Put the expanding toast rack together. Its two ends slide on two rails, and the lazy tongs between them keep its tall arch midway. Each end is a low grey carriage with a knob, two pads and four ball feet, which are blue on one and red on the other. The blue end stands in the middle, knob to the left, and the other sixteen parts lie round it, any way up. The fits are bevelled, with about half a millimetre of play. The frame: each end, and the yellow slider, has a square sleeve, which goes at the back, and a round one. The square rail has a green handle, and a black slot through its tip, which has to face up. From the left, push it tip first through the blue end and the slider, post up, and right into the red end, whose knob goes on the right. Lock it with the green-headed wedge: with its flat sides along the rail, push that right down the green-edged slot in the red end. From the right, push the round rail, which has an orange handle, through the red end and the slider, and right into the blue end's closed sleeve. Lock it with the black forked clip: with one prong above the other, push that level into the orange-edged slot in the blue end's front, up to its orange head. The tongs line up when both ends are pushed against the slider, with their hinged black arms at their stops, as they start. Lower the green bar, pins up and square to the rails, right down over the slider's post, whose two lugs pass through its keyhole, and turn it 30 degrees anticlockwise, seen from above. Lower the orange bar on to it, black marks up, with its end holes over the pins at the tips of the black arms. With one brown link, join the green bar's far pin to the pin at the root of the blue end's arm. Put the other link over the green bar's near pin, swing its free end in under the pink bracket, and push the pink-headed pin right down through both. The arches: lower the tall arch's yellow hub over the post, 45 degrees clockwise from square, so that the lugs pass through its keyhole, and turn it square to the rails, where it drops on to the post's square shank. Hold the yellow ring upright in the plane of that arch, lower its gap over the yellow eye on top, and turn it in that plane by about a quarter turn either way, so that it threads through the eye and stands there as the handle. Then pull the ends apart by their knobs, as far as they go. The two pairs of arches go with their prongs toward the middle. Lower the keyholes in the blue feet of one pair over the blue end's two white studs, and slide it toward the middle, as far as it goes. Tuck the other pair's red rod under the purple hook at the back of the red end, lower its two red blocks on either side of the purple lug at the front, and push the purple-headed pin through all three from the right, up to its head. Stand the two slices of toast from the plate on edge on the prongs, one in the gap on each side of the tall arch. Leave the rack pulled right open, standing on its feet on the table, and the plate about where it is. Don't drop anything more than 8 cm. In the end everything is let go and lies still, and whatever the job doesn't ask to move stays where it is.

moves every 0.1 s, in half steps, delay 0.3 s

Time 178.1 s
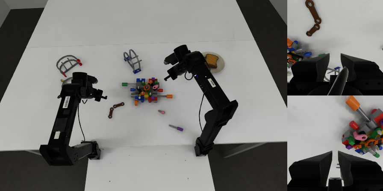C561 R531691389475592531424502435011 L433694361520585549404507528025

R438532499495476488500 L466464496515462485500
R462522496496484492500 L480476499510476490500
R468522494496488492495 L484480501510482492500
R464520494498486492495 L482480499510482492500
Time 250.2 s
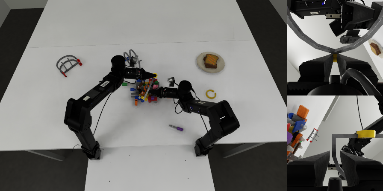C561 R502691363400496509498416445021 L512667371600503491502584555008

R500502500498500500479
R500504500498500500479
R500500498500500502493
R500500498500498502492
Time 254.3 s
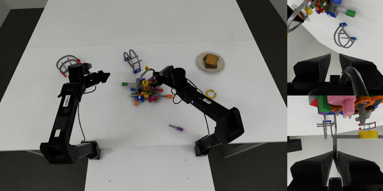C561 R513690393436533569426497433008 L445676378548553570416551519020

L440524455489484527500
L463516470493490518500
L469514472493492514500
L467514468491492514500
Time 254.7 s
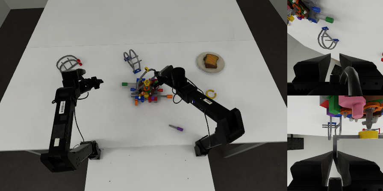C561 R513690393438535570425500433008 L435680371532563570408539507020

L468512466491492516500
L479508479496496510500
L483506483496496508500
L485504481496496508500
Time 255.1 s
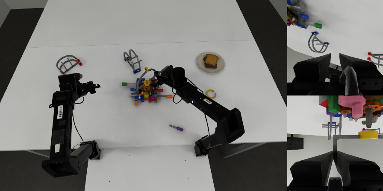C561 R513690393437535570426500433008 L429683365522570568404530500020

L485504481496496508500
L487504485498496508500
L487504487498498506500
L489502487496498506500
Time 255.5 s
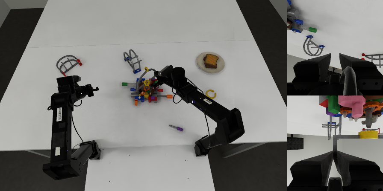C561 R513690393437535570426500433008 L426684362517573567403525497020

L491502486496498506500
L491500488498496504500
L492498492
L496500498
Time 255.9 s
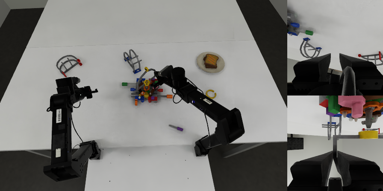C561 R513690393437535570426500433008 L424685360514575565402522496020

hold
hold
hold
hold
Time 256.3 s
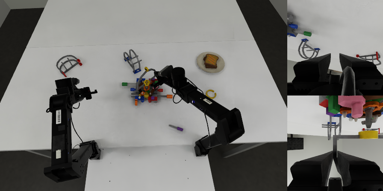C561 R513690393437535570426500433008 L424685359513575564402521494020

R500510500
R498520500502498500492
R498520500
R500514500
R500508500
R500510500
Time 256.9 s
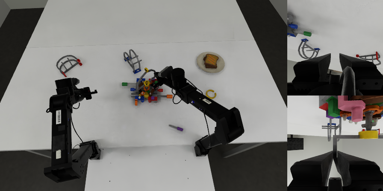C561 R513693393438535570426500433008 L424685359512575565402521494020

R500512500
R500514500
R502518500
R502518500
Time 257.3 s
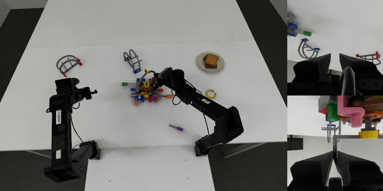C561 R513695393437534569426500433008 L424685359512575565402521495020

R502516502
R502516502
R500512500
R500512500
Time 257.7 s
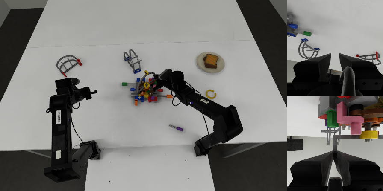C561 R513698393437535569426500433008 L424685359512575565402521494020

R502512502
R502512502
R502508500
R502508498
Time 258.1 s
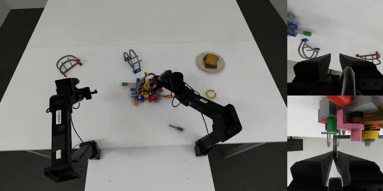C561 R513700393437534569426500433008 L424685359512575565402521494020

R502508498
R502508498
R502508498
R502508498
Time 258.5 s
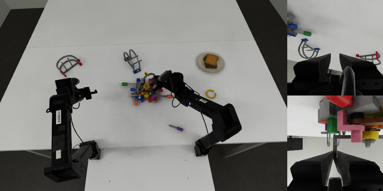C561 R513700393436533569426500432008 L424685359512575565402521494020

R502508498
R500508498
R500508498
R500506498
